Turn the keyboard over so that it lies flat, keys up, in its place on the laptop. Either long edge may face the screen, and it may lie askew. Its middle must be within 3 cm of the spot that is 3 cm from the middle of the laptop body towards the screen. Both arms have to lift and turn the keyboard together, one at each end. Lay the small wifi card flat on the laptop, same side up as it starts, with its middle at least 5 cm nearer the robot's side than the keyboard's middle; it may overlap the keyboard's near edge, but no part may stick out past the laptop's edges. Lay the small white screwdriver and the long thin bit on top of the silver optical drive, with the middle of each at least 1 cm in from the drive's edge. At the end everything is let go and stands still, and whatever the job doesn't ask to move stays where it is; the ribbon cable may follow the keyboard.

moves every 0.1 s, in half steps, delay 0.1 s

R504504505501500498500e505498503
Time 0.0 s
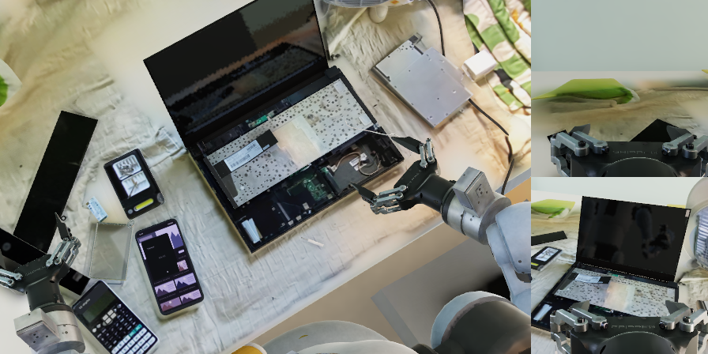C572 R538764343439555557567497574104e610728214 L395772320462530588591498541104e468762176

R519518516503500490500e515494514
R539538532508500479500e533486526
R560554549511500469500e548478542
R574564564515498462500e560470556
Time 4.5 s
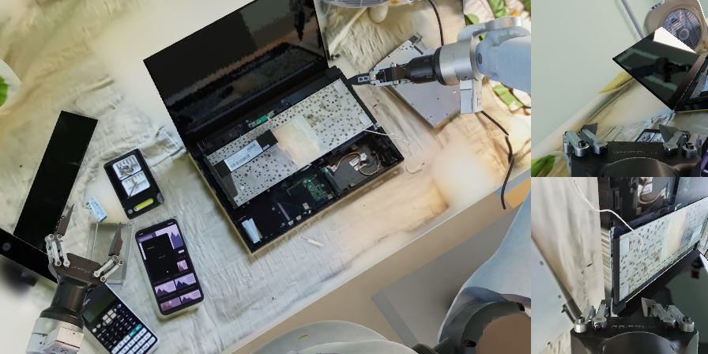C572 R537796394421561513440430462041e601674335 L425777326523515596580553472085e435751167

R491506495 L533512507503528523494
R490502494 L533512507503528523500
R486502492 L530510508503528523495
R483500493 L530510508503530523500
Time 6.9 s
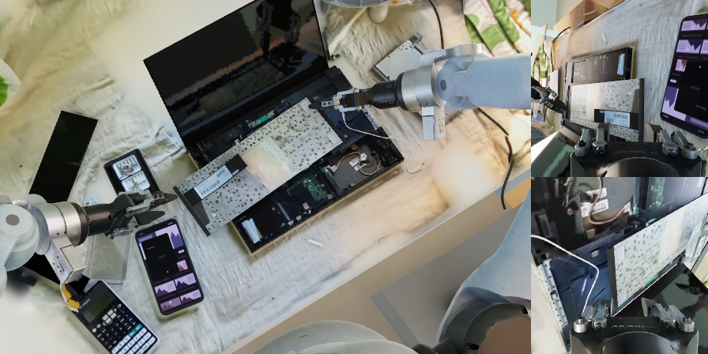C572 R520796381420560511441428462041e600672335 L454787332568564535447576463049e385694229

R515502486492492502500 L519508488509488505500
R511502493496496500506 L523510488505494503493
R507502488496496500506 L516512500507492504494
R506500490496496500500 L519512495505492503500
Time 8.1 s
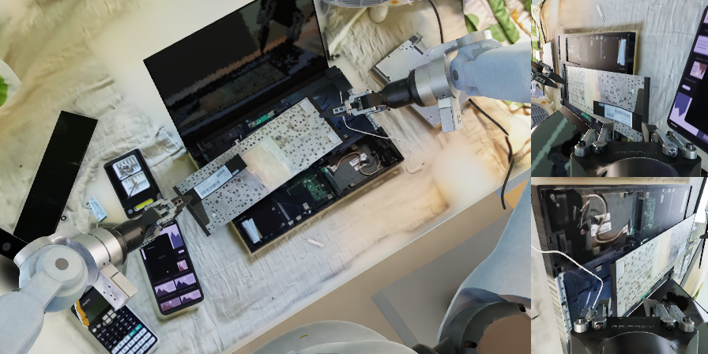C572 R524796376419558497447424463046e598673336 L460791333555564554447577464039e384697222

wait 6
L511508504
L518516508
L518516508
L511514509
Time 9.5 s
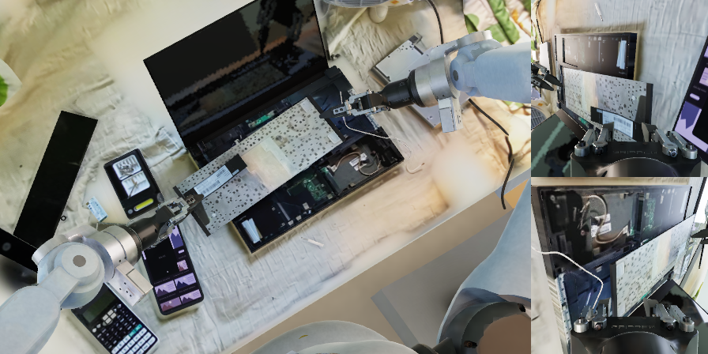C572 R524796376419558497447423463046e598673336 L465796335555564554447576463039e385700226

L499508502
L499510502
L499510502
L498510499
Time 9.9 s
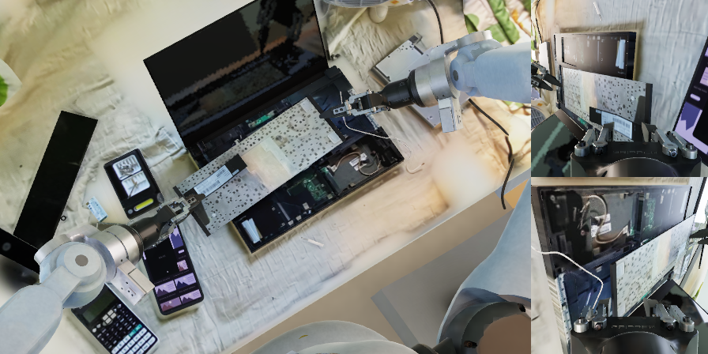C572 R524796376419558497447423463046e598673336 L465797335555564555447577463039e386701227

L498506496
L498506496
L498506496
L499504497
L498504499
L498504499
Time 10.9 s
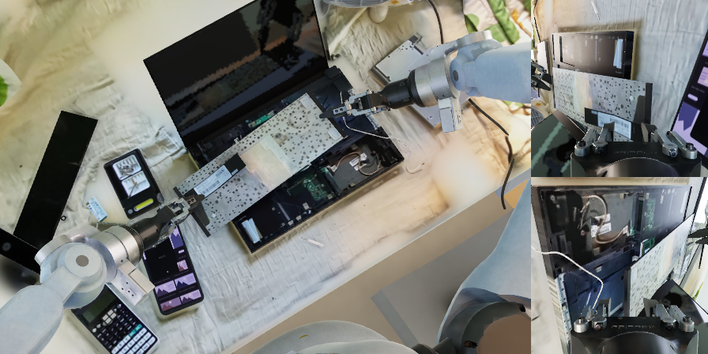C572 R524796376419558497447423463046e598674336 L465798335554564555447577463038e386701227

R496506502
R493510505502498501500
R490508501502500501490
R492506498502500501490
R491506495502500501486
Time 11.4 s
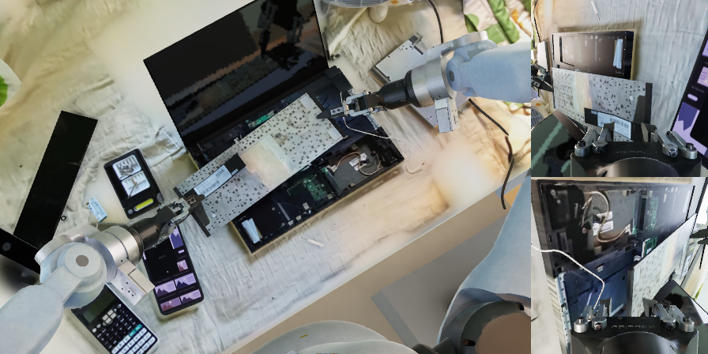C572 R523798376418558496448424463041e596675337 L465798335555564554447577463038e386701227

R491506495500500500491
R497506498500500500487 L500496500
R502508501500500500490 L498490499
R505510503500502500483 L494488494
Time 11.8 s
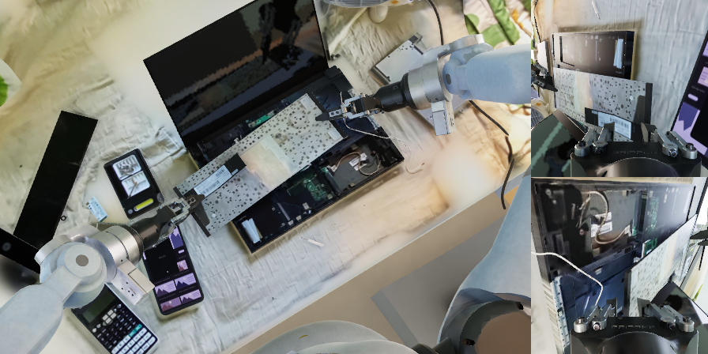C572 R522799375418557496448423462026e596675337 L465798335555564554447577463038e386701227

R505508503500502500488 L489488491
R501502503500500500492 L483492490
R501502503501500498493 L480496491
R501500503501500498493 L487506495
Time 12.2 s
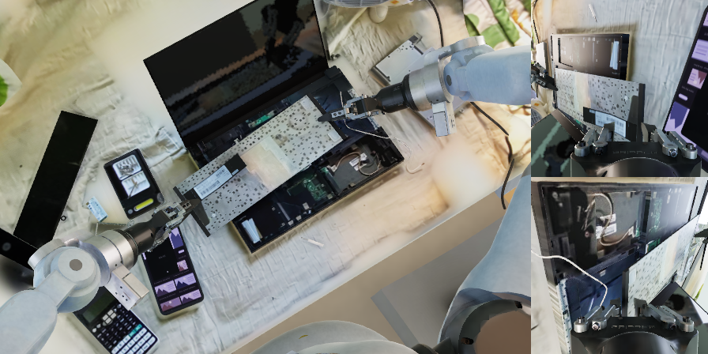C572 R522800376418557496448423463019e595676338 L462798333554565554447576462038e385700225

L495510501
L501512505
L508508509
L511502513501500498493
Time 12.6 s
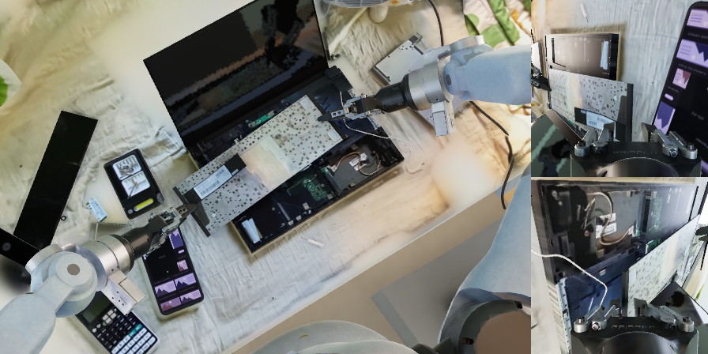C572 R522800376418558496448423462019e595676338 L461801332554565554447576462038e385701224

L511498513501500498493
L509494512503500499495
L507496511503500499493
L507496511503500499494
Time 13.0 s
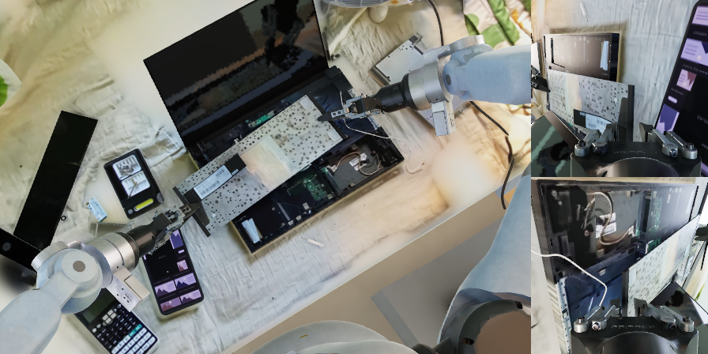C572 R522800376418558496448424462019e595676338 L463802333554565553447576462031e386702226

L504496509503498499482
L500496507503498499485
L500494504503500499490
L500496504502500501493
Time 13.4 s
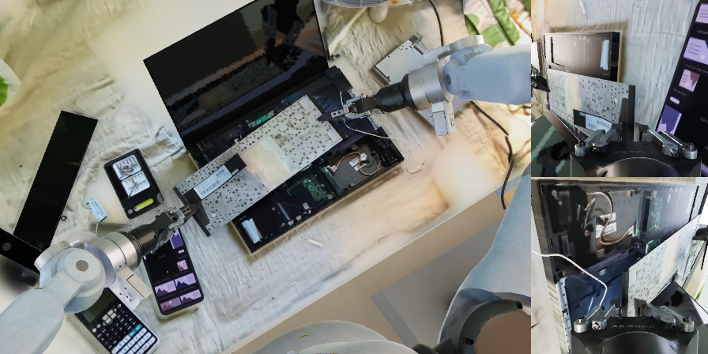C572 R522800376418558496448424462019e595676338 L463803333554564554447576462020e386703227

L500496504500500500493
L500496504500500500493
L500496504
L500496504
L500496504
L501496503
L501496503
L501496503
L501496503
L499496502
L499496502
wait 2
R497492494495504504490 L497484498503500499490
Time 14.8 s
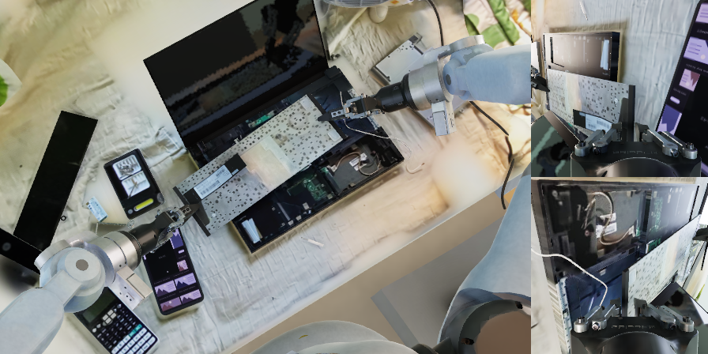C572 R522800376418558496447424462019e595676338 L463803334554565554447576462020e386703226

R494484487491506508490 L491470495504500498490
R483474474483508513490 L482458487503498490490
R473466466479508516490 L474452480504496486494
R462462455478510515490 L465452473502494480494
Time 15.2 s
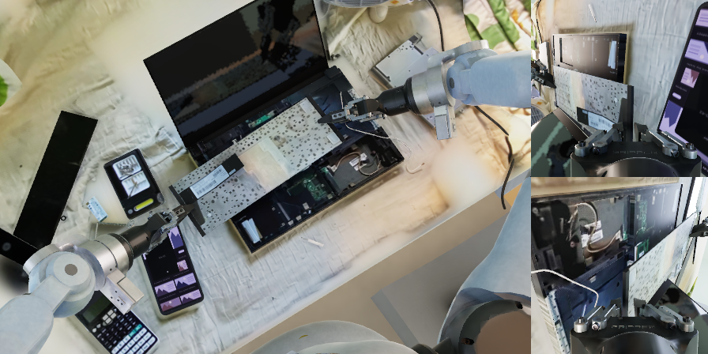C572 R521797373415553496450418472017e598676336 L461797332556562555450578463017e385700222

R454460448476512514494 L460454470501494478495
R463470460482508511495 L472470481502496485500
R463472456478508510495 L473472482501492482500
R456466449471512511504 L467466474502486473500
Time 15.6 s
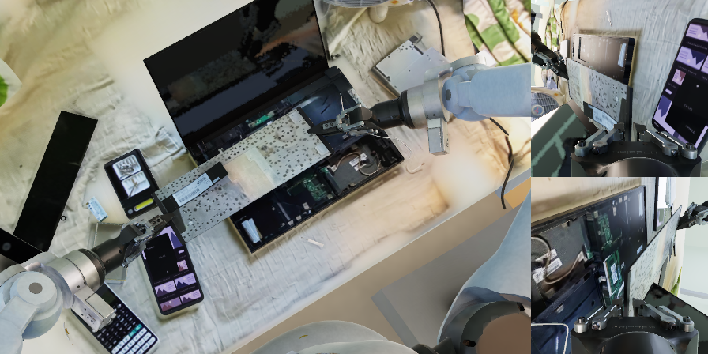C572 R516792365412547496454412488015e601674334 L453790326561554558461584462014e382698212

R462470455481506510500 L474480478500488479500e499506453
R462470457479506509490 L479486476498486480500
R459468451470512508504 L473474475496480475500
R455464446466514506490 L470476469491480472495
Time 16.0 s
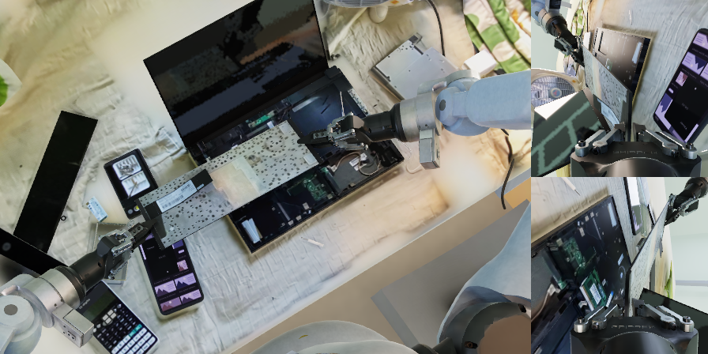C572 R510787358409542496458410507012e604673332 L446785322561545565479588458012e382697202

R459466451466514503500 L477476473488482470500
R461464459467512501500 L478478478485484470500
R465466461467512501500 L483482478484484472500
R466466467468512500500 L485484482481486473500
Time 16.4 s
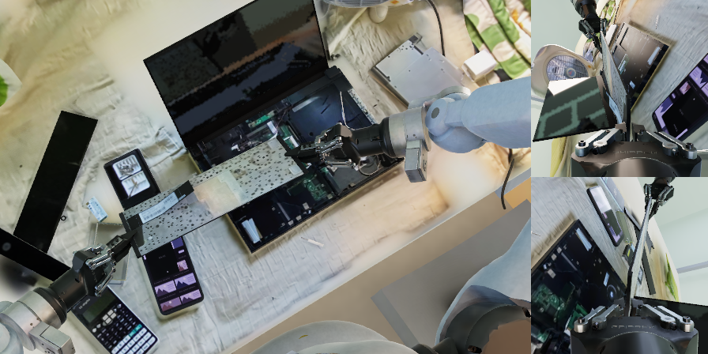C572 R504783350409541496460415534009e607671330 L439781317560539569504585448010e382695194

R470470469467510497504 L489486482478488474500
R471468474468510495500 L491484488477488475500
R475470476468510495500 L493484489477488475500
R475472479469510494490 L494486490477490475493
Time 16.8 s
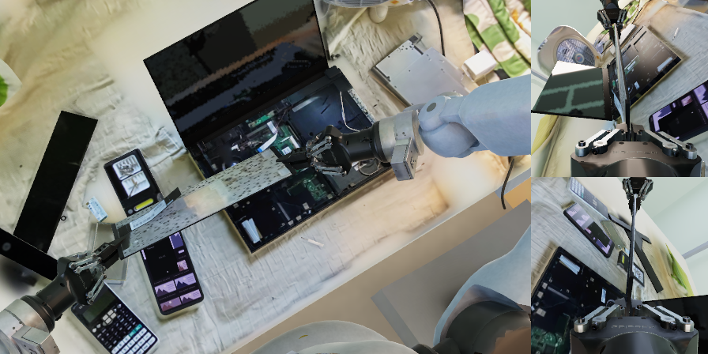C572 R500779346411545495461428557007e608666328 L436779314560540569525573436007e382693191

R476474481470508492494 L494488490476492477494
R478474482470508492495 L495488493476492477495e501500491
R481474484470508492495 L496490495476492477495e502504492
R484474488470510492504 L498492499475490476500
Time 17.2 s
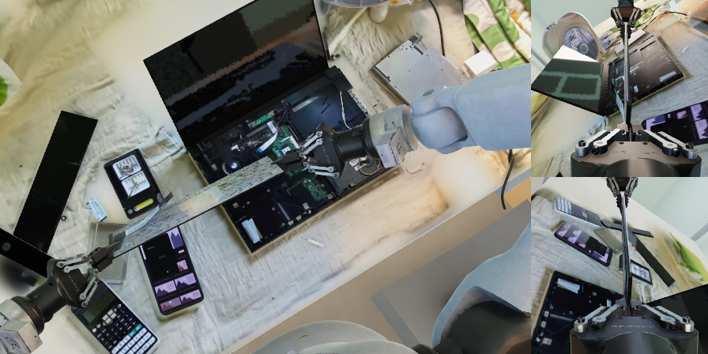C572 R498776344414551492461447575006e606660329 L434778311563543565540554426006e382691189

R486472492471510490500e501478494 L501490503476490474506
R492474491471510490500e511486488 L503488506477492475500
R494476494470510492500 L501490510477492475500
R498478496469508494500 L503492511476492477507
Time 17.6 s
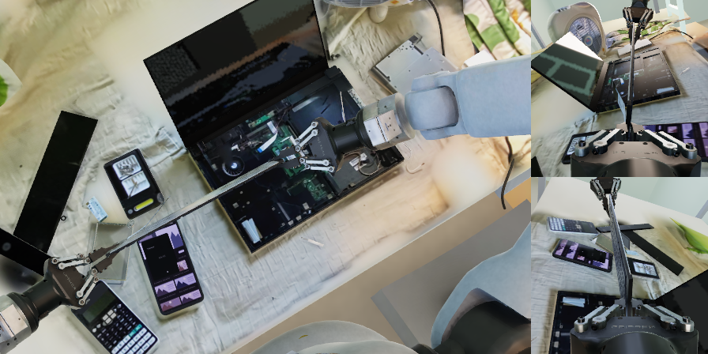C572 R497773343418556487465468588009e605656328 L435777310567543561553530421008e382691190

R500482500470508492500e505498496 L506492510476494477500
R504488505468508495500e512514495 L509492512477496475500
R504488509466508499500 L513492514477496475500e500518523
R513494514467508501500 L518494517477498475500e502524529
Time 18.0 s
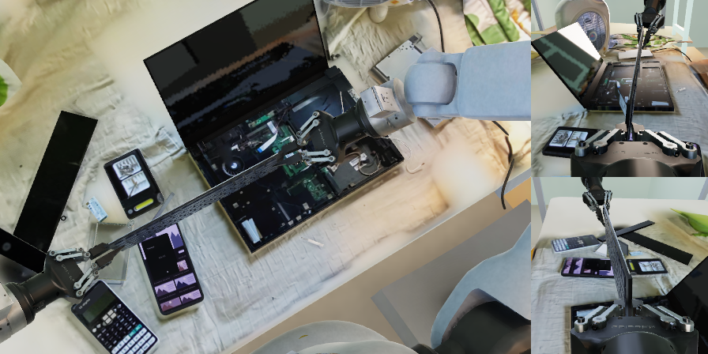C572 R499770343420556478469493595010e605655328 L437777311572542555559505419009e381692195

R519498518467508504500 L524494523481498473500
R523500520467510509500e512544503 L524496526483496474500
R523500520469512510500e516550500 L525500524480496475500
R526502522469516510500 L526500527481496477500
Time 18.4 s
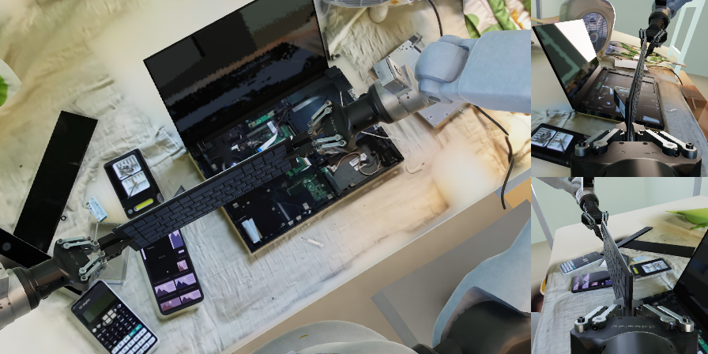C572 R503769346416546470475516595011e605661330 L442775314579536550559481421010e382697202

R525504524471516511500 L523502532483498478500
R527508525472518509500 L526502531480496479500
R526508527470518508500e507538500 L526506531477494480500
R525508528468516507500 L527504529477492480505
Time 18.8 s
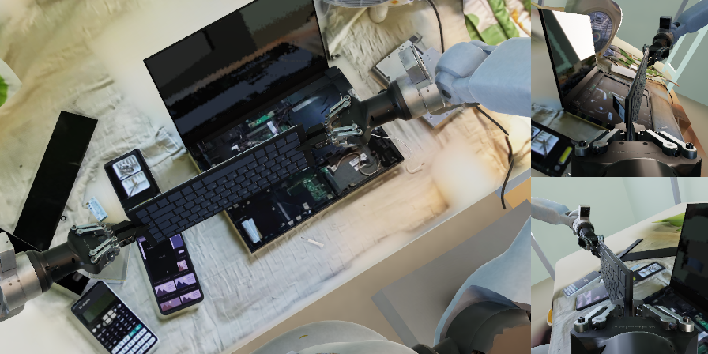C572 R509769350410533471484536592012e606669331 L448776319583531546555460427011e383700210

R524512530469516505500 L525504528476490481500e510526522
R525516533468518503500 L525506528473490482500e510526515
R525518533469518501500 L527506529473488482500
R524522535471520497505 L525508528473484487506
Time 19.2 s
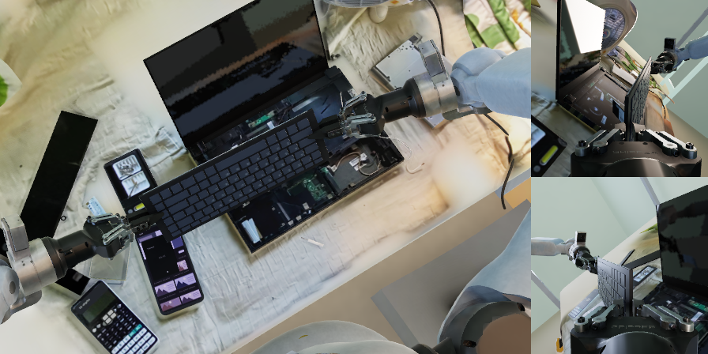C572 R514770356406523476493557582013e605675332 L453776325584528546552440440012e384704214

R520522537472520496500 L525510524472482488500
R522524538473522494500 L530510524471482490500
R523526541476522493500e508516493 L533514524470482492500
R526530543477522491506 L536518526470484492506
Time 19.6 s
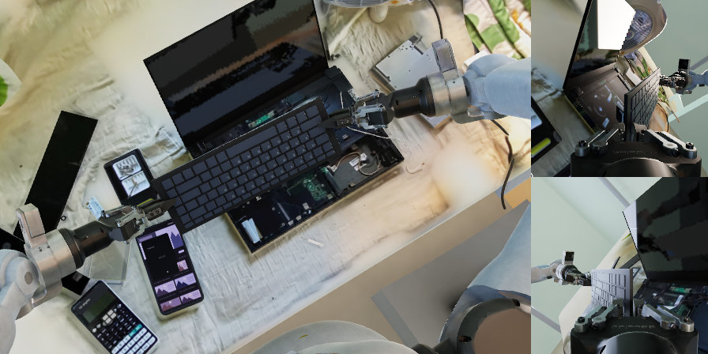C572 R519774363403522485506572569014e605679332 L458778330580532551554425462014e385706216

R527534548479522488500 L540522526468486491500
R530538548479520485500 L540526530467486493500
R531540546480520483500 L541530533467488493500
R533544547481520482506 L542534536467488493500
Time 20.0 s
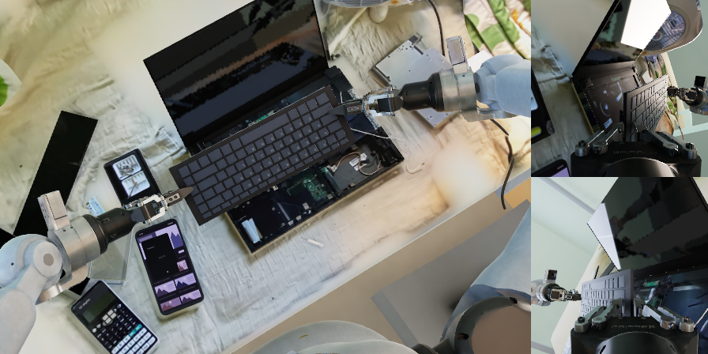C572 R525781372404529496522581554016e605680332 L465783337576540551552416488015e387708222

R534544545481520482500 L540536539467488493500
R519528527490512490500 L524522523481492496500e512494544
R516530523491508488500 L519528523483492497506e513492545
R523546532485510482500 L524542530474490497500
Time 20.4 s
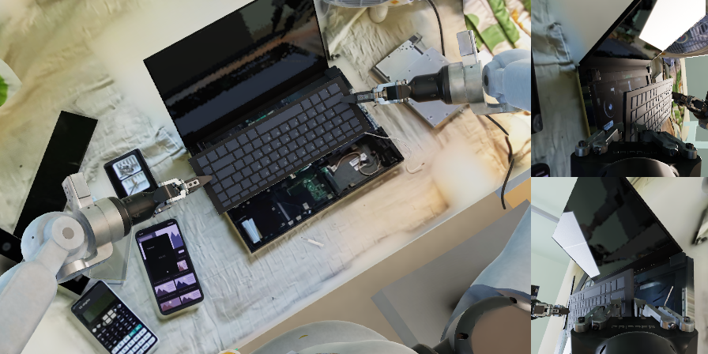C572 R532788380408539503536584541018e605681332 L472788343575546548548413508016e391711231

R521536528490508485500 L524534526480494498500
R515540522492504486500 L519538518485494498500
R515552525488504484500 L521552519479492497500e527506548
R511544518493502489500 L517540510485496498500e521498540
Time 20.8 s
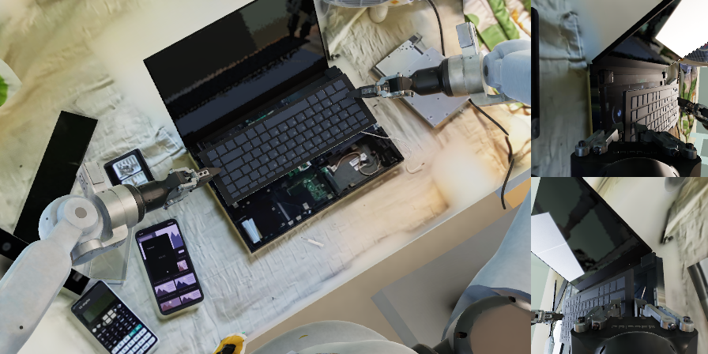C572 R536796385413548504547582532019e601682334 L476796348573551545545414523017e394712239

R502526504 L505520503
R495510497501500498514 L499504502500500500514
R495502497501500498508e486490508 L503496502500500500508
R497494498500500500512e485490510 L498494499500500500512e497478510
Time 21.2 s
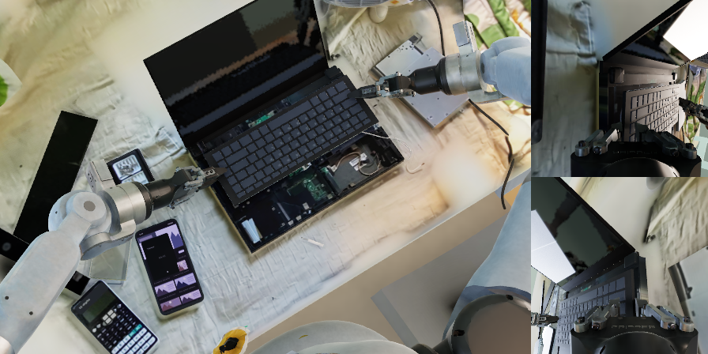C572 R537800387414551504550581530024e598685336 L478799349573552544545415527022e397711244

R502496501500498500507 L495494497500500500507e492474509
R509496505500500500510 L487496490499500502510
R514498508498500499506 L484496488500500500506
R519498511498500499507 L478496487500498500507
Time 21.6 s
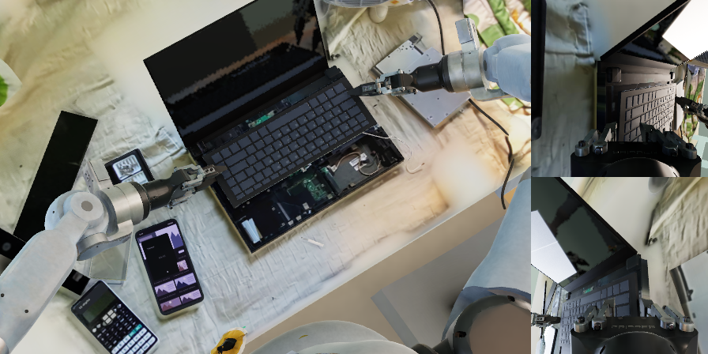C572 R538798388414551504549581531036e597683337 L476797348573552544545415527034e396708244

R522498513 L479496485
R515502506 L485498489e493478500
R515490506 L484488488e488470500
R520478509 L479476485
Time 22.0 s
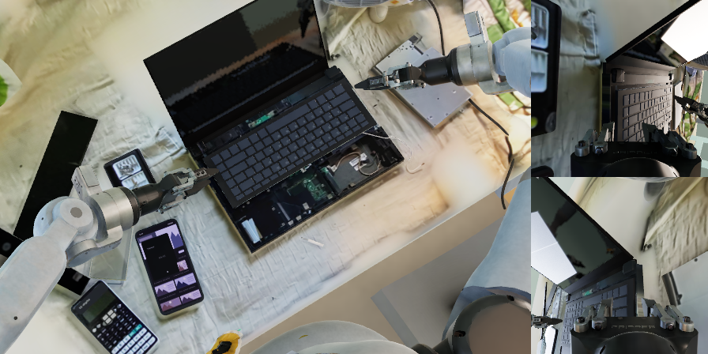C572 R542797390414551504550581531041e597684337 L473796346573552544544414527040e393705242

R513480510 L483482490
R501494505 L494498494
R497502498 L500506496
R497504498 L500506496
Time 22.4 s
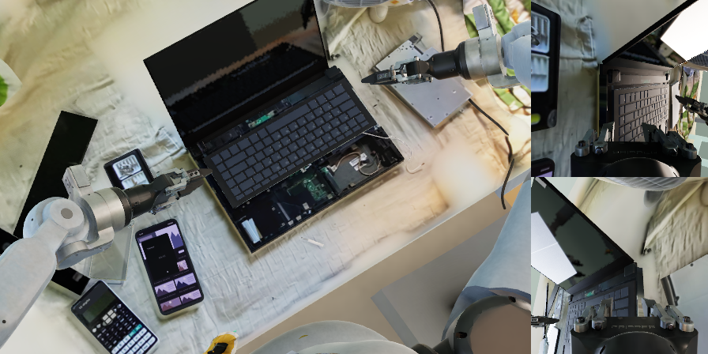C572 R544794391414551504550581531041e598682336 L470792345573552545545414526040e391702241

R497504498 L499506497
R497504498 L499504497
R498504496
hold
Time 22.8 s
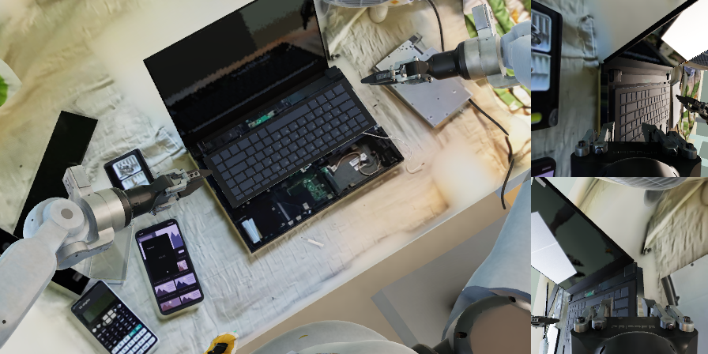C572 R544794391414551504550581531041e598682336 L470793344573552544545415527040e391702241

hold
hold
hold
R493492475506492490500 L486498496494498510500
R485484450514482480500 L470494492489496519500
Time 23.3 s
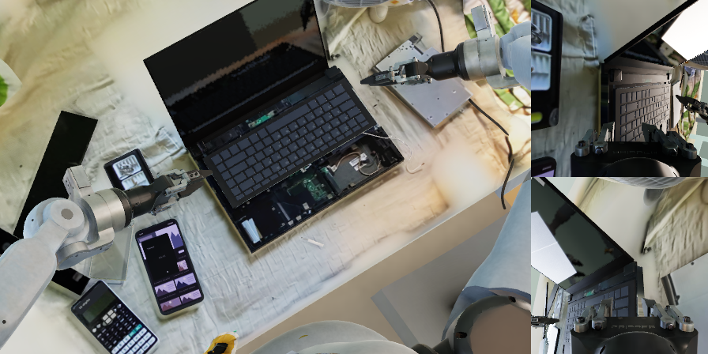C572 R544795390416554503552580532041e599681335 L470794344572554544546416528040e391701240

R471472442515480483496 L464480495492494521500
R468476435512482484500 L462482494492494521500
R470480432511484485495 L464486491490496522500
R468482431511484485500 L462486494490496522500
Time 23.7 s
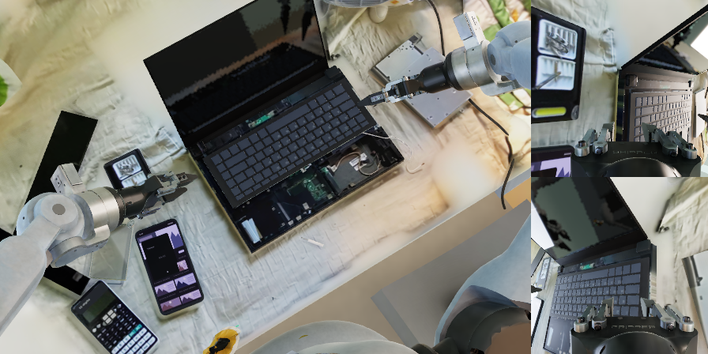C572 R542793378425566498558567546038e607668330 L462793342561568542556426537040e389694239

R467488433510484487500 L460486493491494520500e491480488
R467488433509486489500e539482460 L457490491492494521500e491490483
R473492431511484485500e535482463 L457488494493494519500
R471492430511482485500 L460488493492496518500
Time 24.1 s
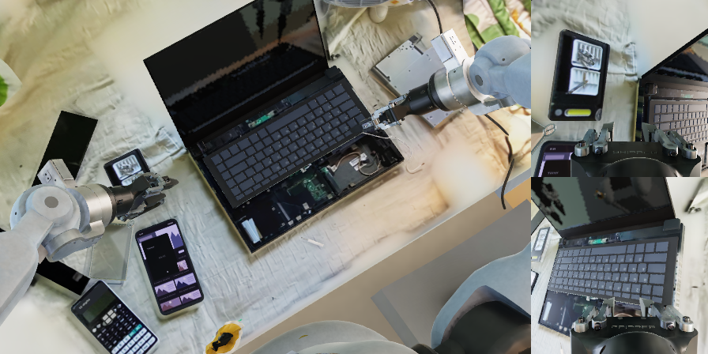C572 R538792365434575496560555558036e613661323 L453793339547580538565440546040e387690237

R468490431511482485494 L455488494492496518500
R473494431512482484494 L453492493492494518500e496502491
R474496429512482484493 L456494493492494518496e496514486
R475496428510482483500 L462494494494494515500
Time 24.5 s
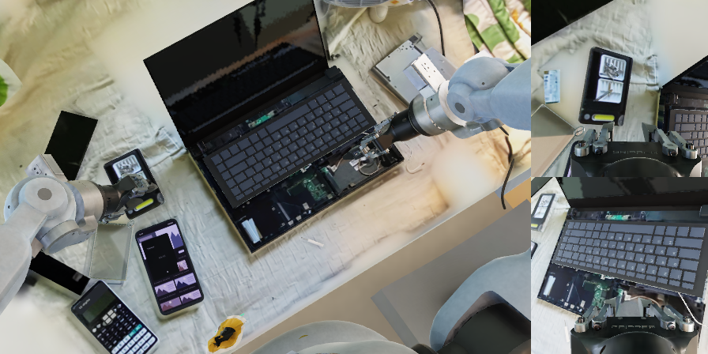C572 R534792353445584496559542569030e613654321 L443792336534588533571453552039e386687236

R476496426510482483500 L460496493493496517500
R475496428510482483500 L456496493492496518500
R474496425508484486500 L455496494491496520500e502512501
R474498425507486488500 L456498493491494520500e503522499
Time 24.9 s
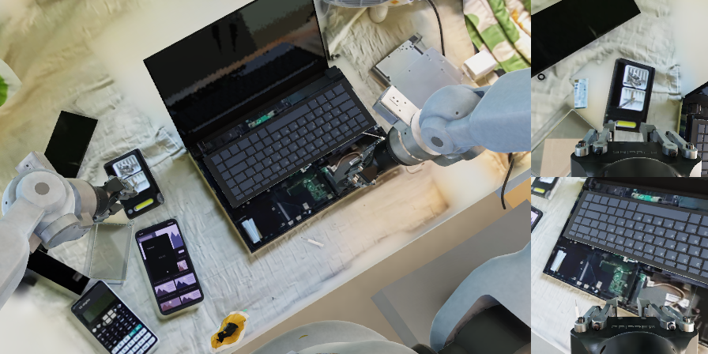C572 R530792340458591498555528579028e608647323 L434792333520594528575467558037e386686236

R477502424508486486495 L467500497492492518500
R478502427509484484495 L469502498491494520500
R485502450503488490500 L485498503496498511500e507518508
R487504455503488490500e479510520 L480498502496496511500e505528503
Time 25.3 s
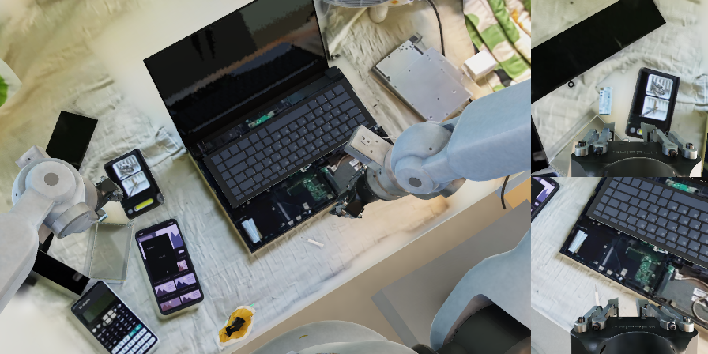C572 R526792327467594501549517585024e602646326 L427793332506597521576481562036e388689239

R490508462509488484500e465512528 L479504497495494513500
R486506453505486487500 L483504502496496511500
R492504470502490492500 L490500501496498507500
R496506479503494495494 L488502500496498507500e504528500
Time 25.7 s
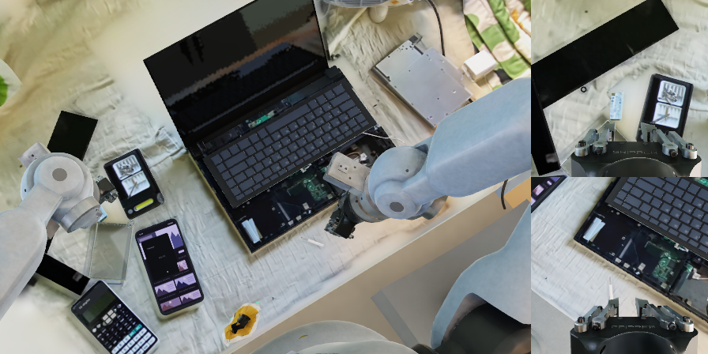C572 R524793320476597503543508590023e596648331 L423794330498598518575490565036e389692240

R495508481504494493494 L486500504498498508500e505532499
R492506477501494494500 L495504501498498503500
R494504483502496497500 L494502503500498504500
R496506486502496497500 L491500504500498504500
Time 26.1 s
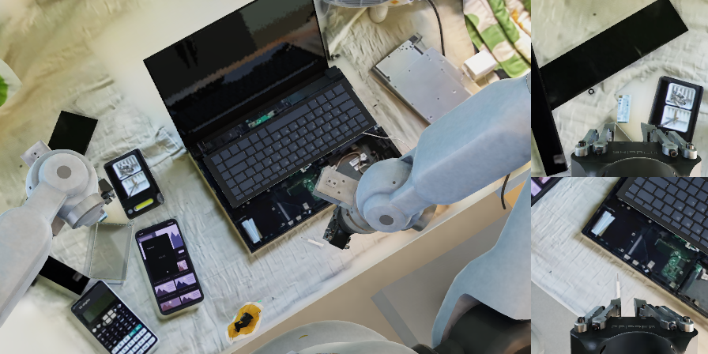C572 R523794317480598505540504592018e590649335 L420795330493599515575495566036e390696240

R497506485502496497500 L493502500498500503500
R495504488502496497500 L491502499497500505500e505514503
R495504485502496497500 L490502501497498505500e505514503
R496504491 L500500504
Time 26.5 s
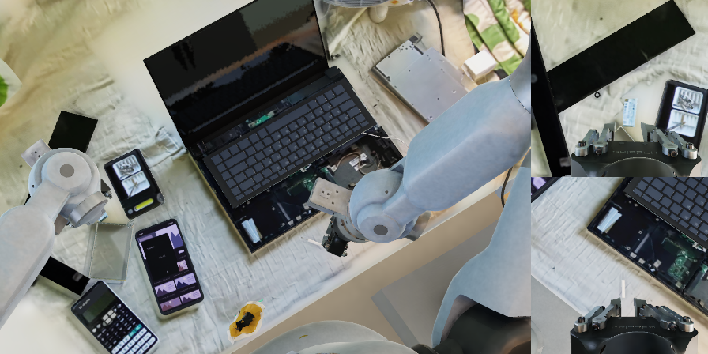C572 R523795315483598506538501593018e586650337 L418795329489599513574499567036e390697241

R500502493 L500498504
L500498504
L500498504
L500498504
L501498503
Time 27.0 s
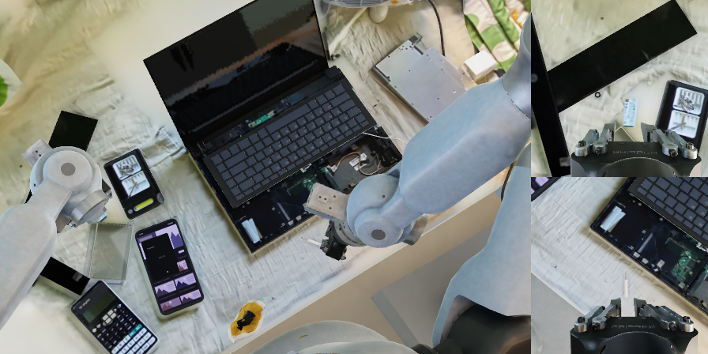C572 R523796314483598506537500593018e583651338 L418795329489599513574500567036e391698241

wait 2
R490522506 L496524507500508500500
R481544510 L489548512500514500500
R488548509 L488552505500510500500
R494538506 L491542499
